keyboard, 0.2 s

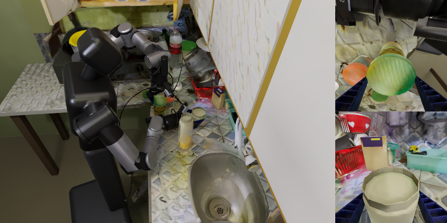R 179 934 937, 88 9 47, 48 0 -88, 84. L -54 847 978, 0 100 0, -79 0 -61, 88. Camera 986, 0 69 72, 100 1 0

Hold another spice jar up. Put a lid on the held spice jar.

R> x41 L> q21 x41
